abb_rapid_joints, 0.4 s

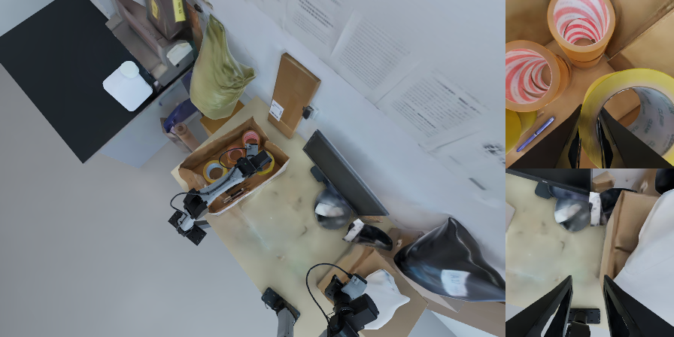R joints -13 77 99 -85 -7 -12, 274 -349 306, 48 2 -88, 3 -100 -1, 43. L joints -15 122 112 -62 -17 -51, 480 233 128, 35 21 -91, 62 -78 6, 22. Camera 265 62 1235, 16 13 -98, 61 -79 0
T_ROB_R: MoveAbsJ [-12.6,76.8,99.1,-84.6,-7.0,-12.2], vmax, fine, tool0;
T_ROB_R: g_MoveTo 43.4;
T_ROB_L: MoveAbsJ [-15.3,122.4,112.2,-62.4,-17.2,-51.3], vmax, fine, tool0;
T_ROB_L: g_MoveTo 22.3;

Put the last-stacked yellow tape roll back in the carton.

T_ROB_R: g_MoveTo 44.3;
T_ROB_L: MoveAbsJ [-17.1,124.0,104.4,-51.9,-18.0,-52.4], vmax, fine, tool0;
T_ROB_L: g_MoveTo 0.0;
